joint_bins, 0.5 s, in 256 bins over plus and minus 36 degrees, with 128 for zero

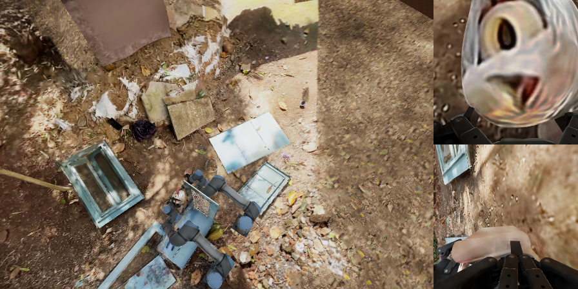R joints -96 -176 -66 0 143 32, 768 -247 55, 35 77 -53, -22 -48 -85, 0. L joints -99 -165 -69 -26 70 63, 735 -90 36, 10 -36 -93, -96 -27 0, 87. Camera 129 15 2518, 22 -35 -91, -85 -53 0

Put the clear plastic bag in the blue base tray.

128 128 130 131 138 130 0 128 136 113 139 129 114 255
